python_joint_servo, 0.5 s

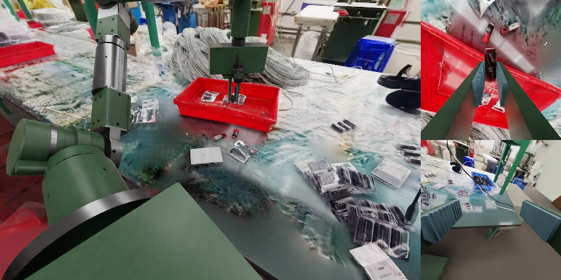R joints 134 23 -39 -124 121 99 33, 263 -473 322, 93 -2 -37, 10 -95 29, 86. L joints -49 46 25 -102 -124 95 73, 517 398 119, 0 1 -100, -82 57 1, 15. Torso joints 471. Base. Head 49 41. Camera 118 43 399, 49 57 -66, 76 -65 0
right.servo_j([2.343, 0.400, -0.676, -2.167, 2.112, 1.721, 0.576])
right.gripper.move(0.086)
left.servo_j([-0.847, 0.796, 0.440, -1.787, -2.169, 1.651, 1.272])
left.gripper.move(0.015)
torso.move(0.471)
base.move(0.000, 0.000, 0.000)
head.move(0.854, 0.723)

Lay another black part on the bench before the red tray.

left.servo_j([-0.937, 0.669, 0.505, -2.027, -2.173, 1.592, 1.622])
left.gripper.move(0.000)
base.move(0.000, 0.000, 0.001)
